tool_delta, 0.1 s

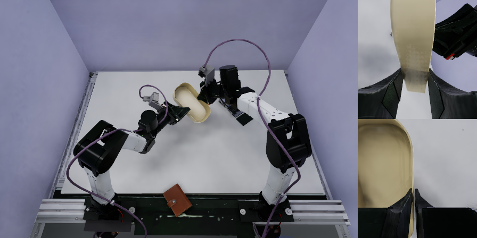R 75 732 583, -70 50 51, 62 9 78, 2. L 8 739 516, 66 0 75, 38 -87 -32, 36. Camera 885, -2 84 53, 100 2 0

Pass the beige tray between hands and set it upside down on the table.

R501499500500501499514 L500500500500500500484
